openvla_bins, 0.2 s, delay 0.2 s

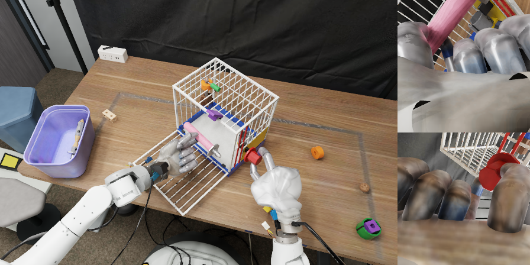R 169 79 787, -32 -54 78, -43 82 39, 28, tips -47 -151 218, -50 -200 220, -19 -163 137, 1 -168 131, 22 -172 125. L -5 13 865, 82 -56 -7, 29 31 90, 21, tips -40 146 213, -42 191 217, -11 152 137, 10 155 132, 31 158 127. Camera 880, 0 -60 -80

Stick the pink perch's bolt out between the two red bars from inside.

128 128 128 128 128 128 17 128 128 128 128 128 128 128 128 128 128 128 128 128 128 128 145 114 138 128 128 128 0 128 128 128 128 128 128 128 128 128 128 128 128 128 128 128
